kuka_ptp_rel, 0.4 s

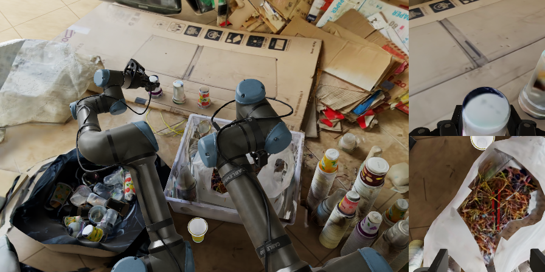R joints -55 -72 -95 -103 85 263, 378 -114 398, 5 -5 -100, 74 67 0, 88. L joints -58 -152 -52 -41 41 59, 938 376 96, 63 -52 -57, -64 -77 0, 50. Camera -342 -108 1419, 60 11 -79, 19 -98 0

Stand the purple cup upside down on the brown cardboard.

R: GRIP(87.4)
L: PTP_REL {A1 0.00, A2 0.08, A3 0.00, A4 -0.04, A5 0.00, A6 0.00}
L: GRIP(50.1)
